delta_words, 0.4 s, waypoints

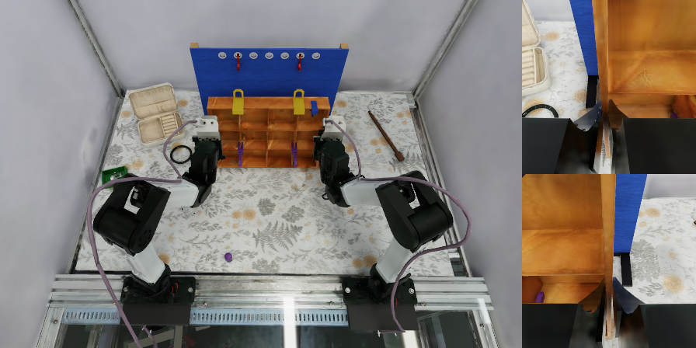R 194 847 616, 0 17 99, 100 0 0, 5. L -147 844 614, 0 16 99, 100 1 0, 5. Camera 981, 0 87 50, 100 0 0

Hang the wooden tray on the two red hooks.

R left 1 up 31 away 22 tipaway 7 close 5 L right 2 up 31 away 22 tipaway 7 close 5
